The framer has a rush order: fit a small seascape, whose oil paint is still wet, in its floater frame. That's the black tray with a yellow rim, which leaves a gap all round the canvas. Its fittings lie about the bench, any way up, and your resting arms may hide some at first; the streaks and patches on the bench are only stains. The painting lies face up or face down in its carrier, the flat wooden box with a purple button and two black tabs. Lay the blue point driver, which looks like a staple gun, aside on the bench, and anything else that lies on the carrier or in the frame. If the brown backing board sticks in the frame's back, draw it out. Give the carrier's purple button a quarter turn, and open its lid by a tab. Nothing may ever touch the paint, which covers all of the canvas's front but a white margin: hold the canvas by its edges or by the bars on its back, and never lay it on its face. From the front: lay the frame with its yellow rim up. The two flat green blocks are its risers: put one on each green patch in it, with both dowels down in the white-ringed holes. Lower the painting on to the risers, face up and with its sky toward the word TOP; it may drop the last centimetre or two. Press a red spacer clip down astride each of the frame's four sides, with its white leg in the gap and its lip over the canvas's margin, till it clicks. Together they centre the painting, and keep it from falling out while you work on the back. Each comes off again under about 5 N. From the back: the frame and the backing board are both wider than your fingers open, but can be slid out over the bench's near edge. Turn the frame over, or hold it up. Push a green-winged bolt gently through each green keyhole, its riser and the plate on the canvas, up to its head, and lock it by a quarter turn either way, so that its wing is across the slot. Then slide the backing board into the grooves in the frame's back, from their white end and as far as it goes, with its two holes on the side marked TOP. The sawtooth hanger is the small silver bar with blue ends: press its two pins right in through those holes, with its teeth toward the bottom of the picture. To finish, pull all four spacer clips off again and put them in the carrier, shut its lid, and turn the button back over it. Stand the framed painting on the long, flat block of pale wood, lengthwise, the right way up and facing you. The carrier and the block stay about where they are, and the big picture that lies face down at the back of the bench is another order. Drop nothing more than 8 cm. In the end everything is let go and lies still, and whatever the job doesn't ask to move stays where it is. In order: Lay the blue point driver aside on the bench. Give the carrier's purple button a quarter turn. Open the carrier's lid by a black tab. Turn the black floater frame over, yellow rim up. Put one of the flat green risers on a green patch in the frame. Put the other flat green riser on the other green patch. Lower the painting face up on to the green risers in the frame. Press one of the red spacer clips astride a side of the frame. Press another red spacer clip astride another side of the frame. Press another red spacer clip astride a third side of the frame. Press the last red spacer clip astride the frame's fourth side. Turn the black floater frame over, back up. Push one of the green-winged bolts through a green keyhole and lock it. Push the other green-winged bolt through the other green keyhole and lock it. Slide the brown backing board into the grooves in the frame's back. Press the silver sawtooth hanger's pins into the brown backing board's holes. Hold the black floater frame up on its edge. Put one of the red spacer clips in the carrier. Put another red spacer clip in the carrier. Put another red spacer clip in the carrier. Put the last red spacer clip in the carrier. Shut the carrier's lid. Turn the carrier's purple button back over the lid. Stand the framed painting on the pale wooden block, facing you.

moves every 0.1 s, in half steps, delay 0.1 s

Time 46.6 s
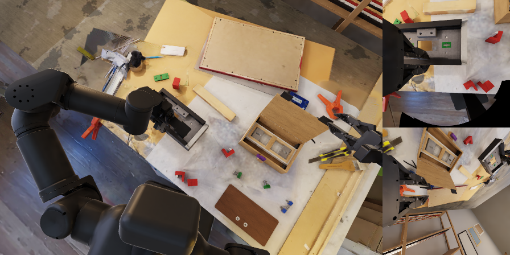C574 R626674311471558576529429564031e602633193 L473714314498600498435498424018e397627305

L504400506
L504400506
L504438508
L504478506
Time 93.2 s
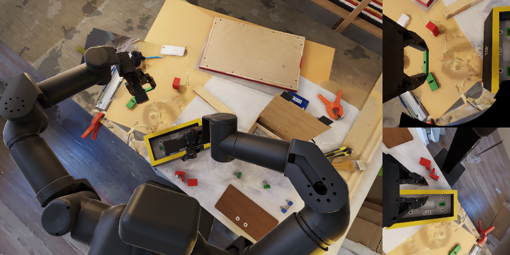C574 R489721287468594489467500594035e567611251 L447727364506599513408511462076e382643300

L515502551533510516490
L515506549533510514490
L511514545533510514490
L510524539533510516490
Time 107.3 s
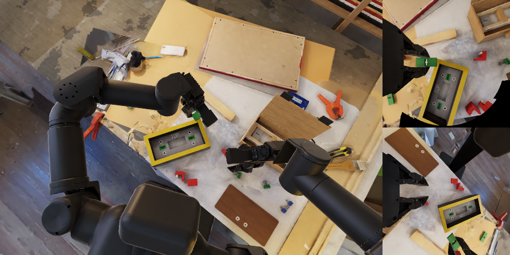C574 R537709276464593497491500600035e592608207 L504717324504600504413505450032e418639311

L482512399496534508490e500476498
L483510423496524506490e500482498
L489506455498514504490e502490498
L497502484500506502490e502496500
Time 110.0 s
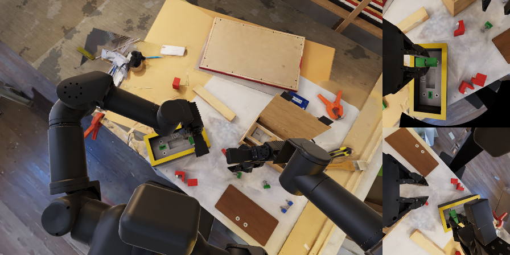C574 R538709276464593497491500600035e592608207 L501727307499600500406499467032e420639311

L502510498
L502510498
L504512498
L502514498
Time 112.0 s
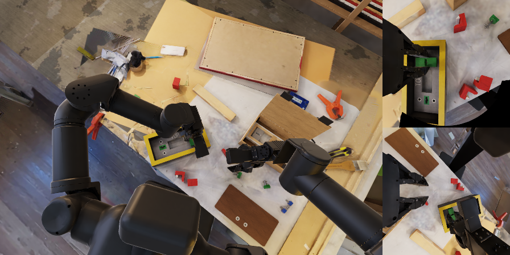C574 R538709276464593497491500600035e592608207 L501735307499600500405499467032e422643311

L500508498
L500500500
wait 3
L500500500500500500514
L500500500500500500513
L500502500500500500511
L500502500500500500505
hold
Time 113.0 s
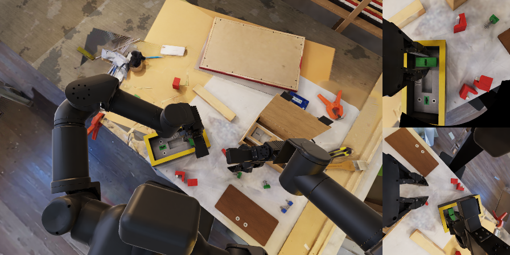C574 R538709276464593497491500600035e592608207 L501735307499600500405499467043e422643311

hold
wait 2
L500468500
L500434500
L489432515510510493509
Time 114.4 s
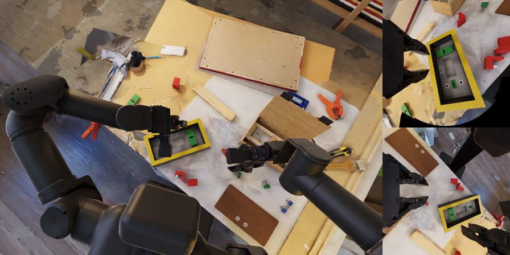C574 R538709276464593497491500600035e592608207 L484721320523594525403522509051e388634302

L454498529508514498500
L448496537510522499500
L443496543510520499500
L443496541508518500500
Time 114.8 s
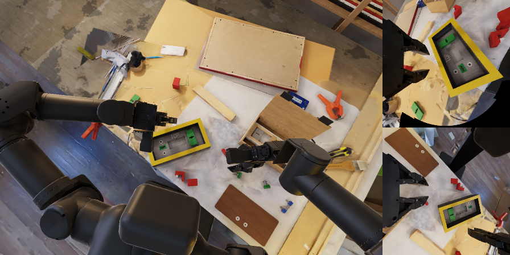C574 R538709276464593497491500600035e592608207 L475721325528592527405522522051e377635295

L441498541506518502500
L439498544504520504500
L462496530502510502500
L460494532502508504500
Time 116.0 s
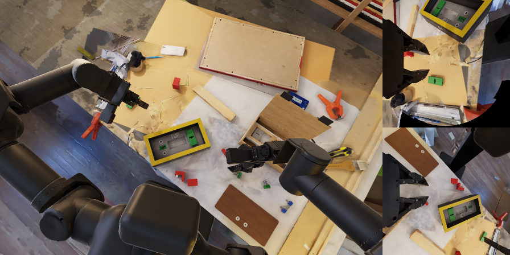C574 R538709276464593497491500600035e592608207 L444723345521596517416509553051e375632293

L454522529489506517500
L454524533489506517500
L469516520493504512500
L475514517493502512500
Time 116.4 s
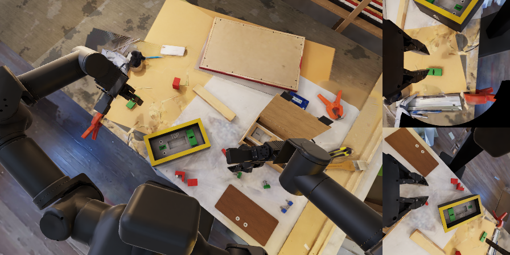C574 R538709276464593497491500600035e592608207 L436726350513599510417505556051e381630297

L477516515491502511500
L481514515493500510500
L483512511496500508500
L485510509496500506500
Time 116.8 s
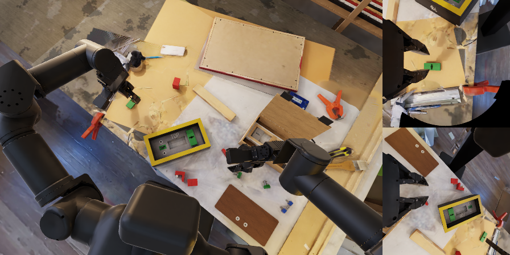C574 R538709276464593497491500600035e592608207 L432729353506600504418502557051e387630301

L490508507496500506500
L492508506
L494506506498502504500
L492506506498502504500
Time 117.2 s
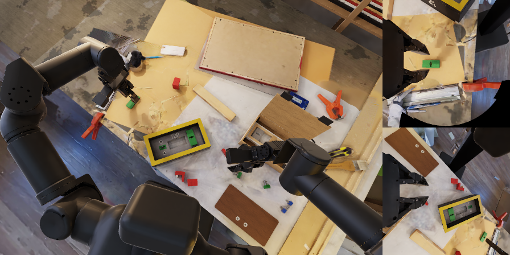C574 R538709276464593497491500600035e592608207 L430731354502600502418501557051e391630303

L494506506498500504500
L494506504
L498502502
Le510490503
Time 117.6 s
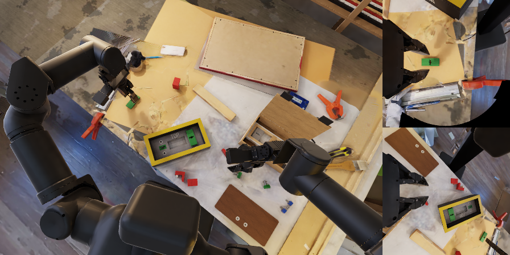C574 R538709276464593497491500600035e592608207 L428732355501600500418500557051e393630304

Le510490503
hold
hold
hold
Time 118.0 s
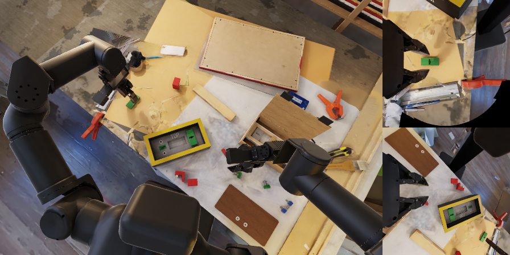C574 R538709276464593497491500600035e592608207 L428732355500600500418500557051e394630304

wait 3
L502514500
L504526500
L500530498
L500524498
L500518500
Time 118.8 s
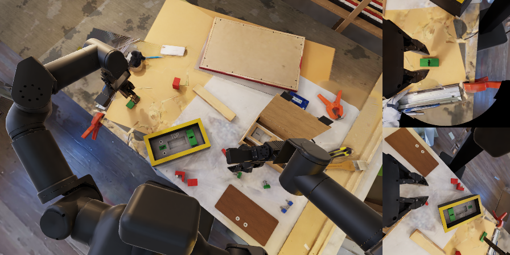C574 R538709276464593497491500600035e592608207 L429736355501600501418500557051e394631305

L498516500
L498514500
L498512500
L498512500
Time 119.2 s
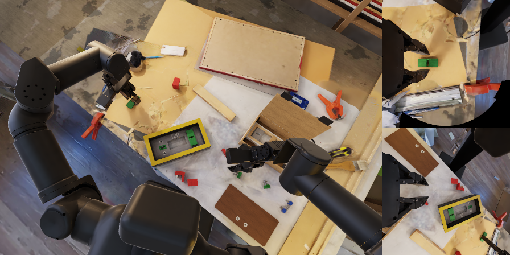C574 R538709276464593497491500600035e592608207 L429739355501600500418500557051e395632305

L500514500
L498510500
L496504500502498502460
L498502502502498500460
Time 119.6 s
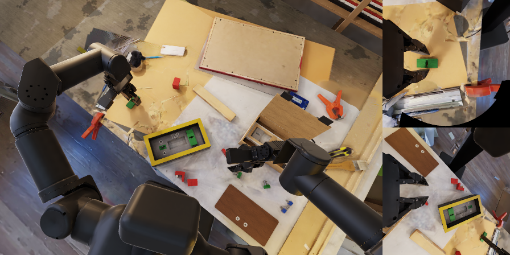C574 R538709276464593497491500600035e592608207 L430741355500600501418499557041e395633305

L498502500500500500460
L496500500500500500469
L496500500500500500469
L498500500500500500469
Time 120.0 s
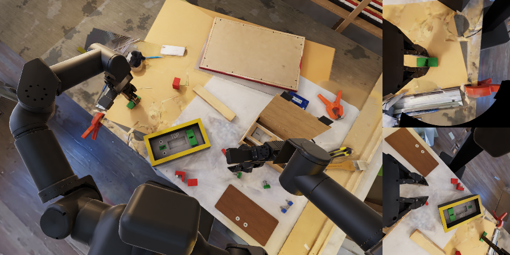C574 R538709276464593497491500600035e592608207 L430741355500600501418500557032e395633305

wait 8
L498488500
L498474500
L502458502
L504448502
L504466504
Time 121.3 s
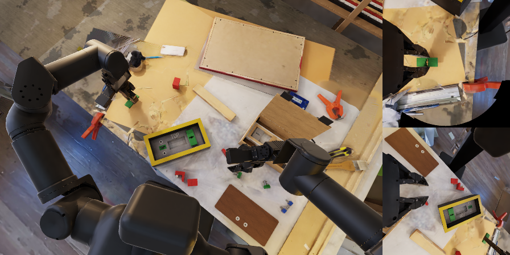C574 R538709276464593497491500600035e592608207 L429733355500600501418499557032e394631304

L504488504
hold
hold
L506500498e502498500
L520498497500498496490e504494500
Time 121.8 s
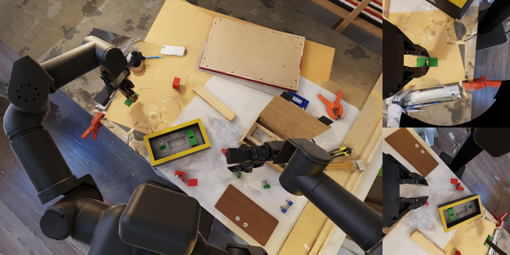C574 R538709276464593497491500600035e592608207 L429732355500600501418500557032e394629304

L540494494502498492490e506488498
L557492489503500490490e506482498
L567488482503498490490e510478499
L574486476503492488490e510474497
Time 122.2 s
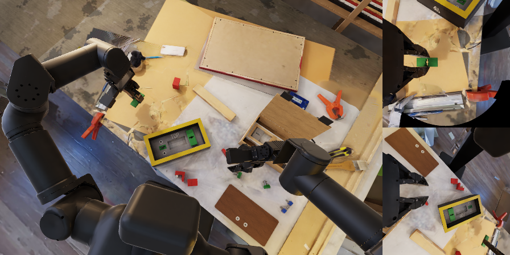C574 R538709276464593497491500600035e592608207 L441730353508600503416505554032e395626303

L574484472501488488490e510468495
L568482470499486490490e512466493
L562482468498480492490e511462491
L548484467498474494490e509460487
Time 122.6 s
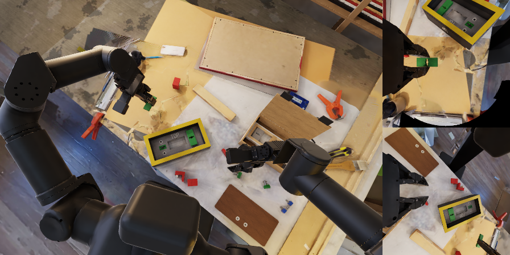C574 R538709276464593497491500600035e592608207 L456727346516599504411513543032e397619302

L532486464496470498490e509458485
L514490465494466504490e509460485
L498494466494462508490e509460483
L484496467493460510490e507460480
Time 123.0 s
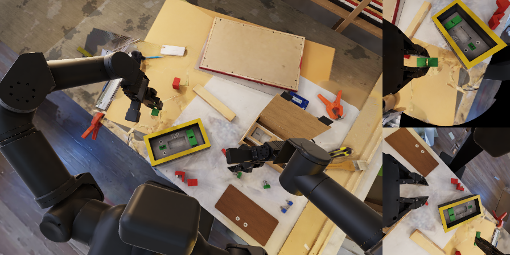C574 R538709276464593497491500600035e592608207 L461725339515599503403514517032e399612299

L470498466491460511490e505464480
L462498468491462513490e505466480
L458500467491464515490e505470482
L458500469491468515490e505474484
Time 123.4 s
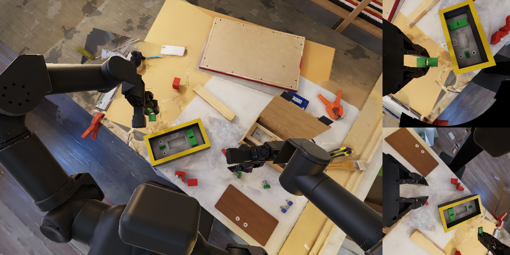C574 R538709276464593497491500600035e592608207 L454724332506600500401505487031e400605295

L460500474493474514490e505480486
L469500480495480510490e503484488
L481500487498488506490e502490494
L490500495e502496498
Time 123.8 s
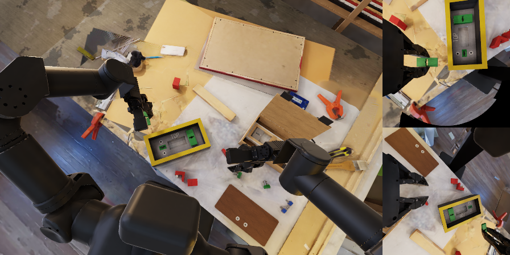C574 R538709276464593497491500600035e592608207 L448724328499600496404498473032e400602293

hold
hold
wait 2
L521494489500500498490e508494498
L569482458500498492490e527476490
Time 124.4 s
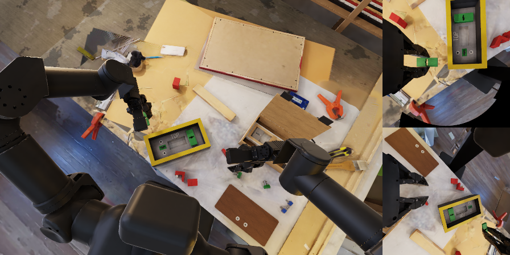C574 R538709276464593497491500600035e592608207 L448724327499600496404498472032e401600292

L611470417503498490490e547456479
L607470382504498494490e560446468
L570480368504500502490e563446460
L523492385506502508490e554454461
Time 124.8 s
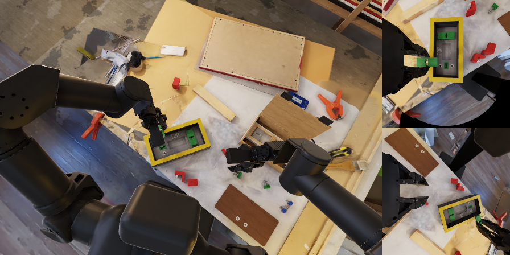C574 R538709276464593497491500600035e592608207 L467720309504600497405503467031e410593288

L500498428506502508490e534472474
L496500470e515490489
L502500494
hold
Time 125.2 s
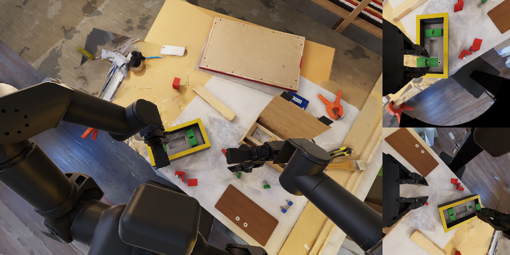C574 R538709276464593497491500600035e592608207 L468719296499600500405499468031e416587284

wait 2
L502504500
L502508500
L500512500
L500510500e493514516
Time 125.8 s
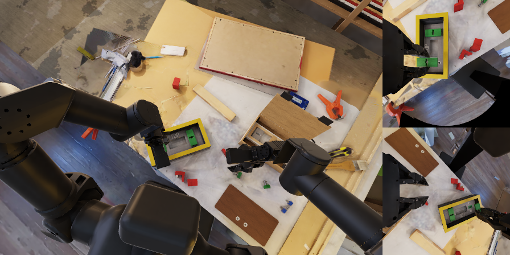C574 R538709276464593497491500600035e592608207 L468720296499600500405499468031e417588284

L500510500e489516515
L502510496
L500510498
L500508500
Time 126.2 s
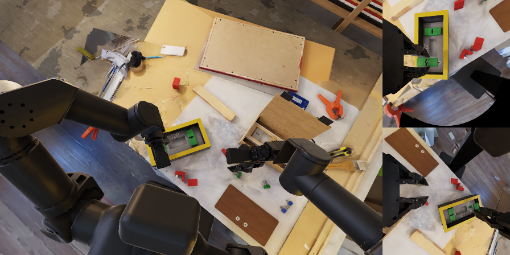C574 R538709276464593497491500600035e592608207 L468722296499600500405499468031e416590287

L500510500
L500512500
L498512500e495514514
L498510500e493514514
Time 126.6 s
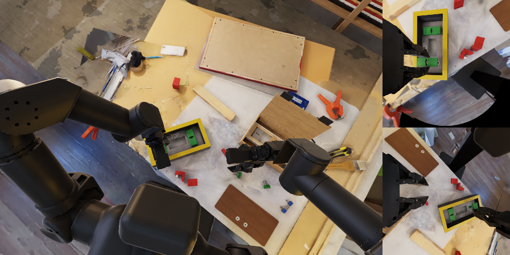C574 R538709276464593497491500600035e592608207 L468724297499600501405499468031e417591288

L500510496
L502510498
L502512500
L500510500
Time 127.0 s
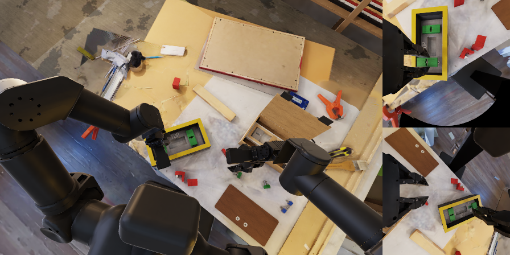C574 R538709276464593497491500600035e592608207 L468726296499600500405499468031e417593290

L500510500
L500510500
L500512500e495514514
L500510502e493514514
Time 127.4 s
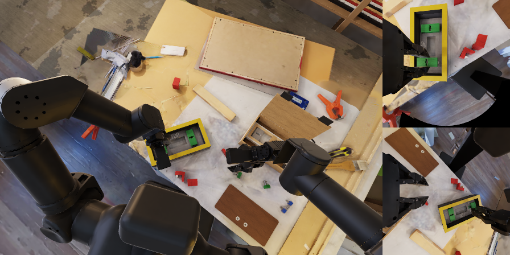C574 R538709276464593497491500600035e592608207 L468728297499600501405499468031e418595291

L500510498
L500510500
L500512500
L500510500
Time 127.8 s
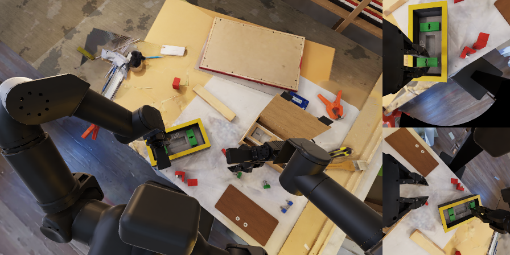C574 R538709276464593497491500600035e592608207 L468730296499600500405499468031e418596293

L500510500
L500510502
L500512502
L498510500
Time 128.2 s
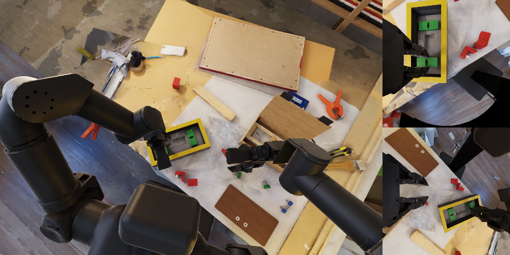C574 R538709276464593497491500600035e592608207 L468732296499600500405499468031e418598294

L498510500e493514510
L500510500e493514512
L502508496
L500504498
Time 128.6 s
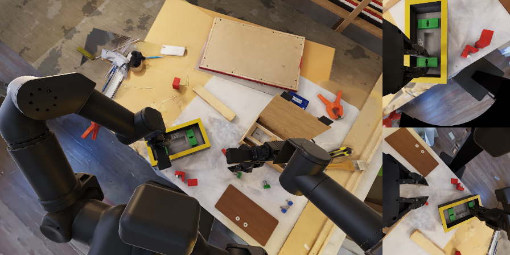C574 R538709276464593497491500600035e592608207 L468734296499600500405499468031e418600296

L500504500
L500506500
L500506500
L500506502
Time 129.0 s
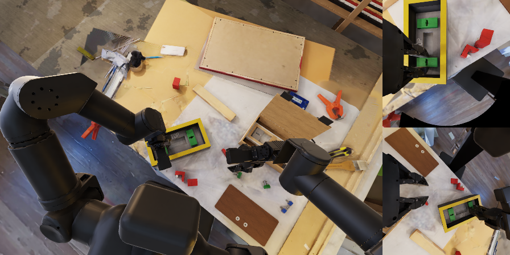C574 R538709276464593497491500600035e592608207 L468735296499600500405499468032e419600296

L500506502
L500506500
L500500500
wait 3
L500498500500500500514
L500498500500500500513
